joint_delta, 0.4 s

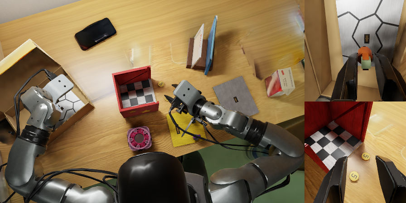R joints -33 -69 42 -33 68 24 -9, 281 -76 87, 62 59 -52, 70 -71 3, 32. L joints -75 75 -62 1 -9 62 -71, 294 277 80, 11 4 -99, -79 -60 -11, 17. Camera 97 10 942, 19 -3 -98, -15 -99 0

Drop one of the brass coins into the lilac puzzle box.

R491525526524489525497506 L500500500500498500501483
